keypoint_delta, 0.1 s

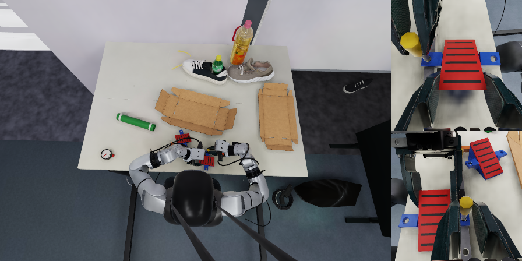R 79 935 218, -87 48 10, 12 1 99, 13. L 46 967 180, 71 70 -9, -13 0 -99, 46. Camera 1000, 2 95 33, 100 -2 0

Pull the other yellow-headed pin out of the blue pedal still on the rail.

R501496501501499513497498487 L493498500506500546494500455
